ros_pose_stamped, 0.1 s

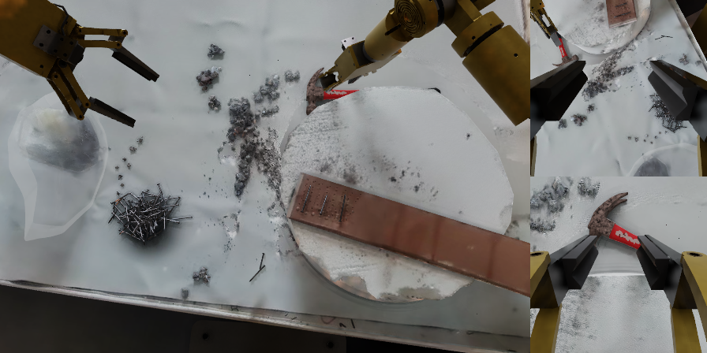R 656 -153 113, 34 16 -93, 42 -91 0, 42. L 449 169 365, -2 -54 -84, -89 39 -22, 64. Camera 123 -70 896, 36 8 -93, 6 -100 -6
right_pose: {position: {x: 0.6563, y: -0.1525, z: 0.1127}, orientation: {x: -0.958, y: -0.211, z: -0.187, w: 0.044}}
right_gripper: {position: 0.0420}
left_pose: {position: {x: 0.4492, y: 0.1687, z: 0.3648}, orientation: {x: 0.501, y: -0.818, z: 0.235, w: 0.159}}
left_gripper: {position: 0.0641}

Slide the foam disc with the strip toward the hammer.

right_pose: {position: {x: 0.6535, y: -0.1550, z: 0.0973}, orientation: {x: -0.959, y: -0.209, z: -0.186, w: 0.044}}
right_gripper: {position: 0.0438}
left_pose: {position: {x: 0.4493, y: 0.1688, z: 0.3646}, orientation: {x: 0.501, y: -0.818, z: 0.235, w: 0.159}}
left_gripper: {position: 0.0665}
